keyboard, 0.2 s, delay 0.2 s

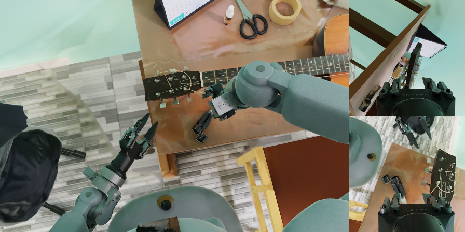R 95 1121 253, -29 95 6, -46 -20 87, 50. L -67 1167 222, 54 5 84, -42 -85 33, 50. Camera 1245, 0 98 20, 100 0 0

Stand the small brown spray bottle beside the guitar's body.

R> d6 r15 w21 e6 j3
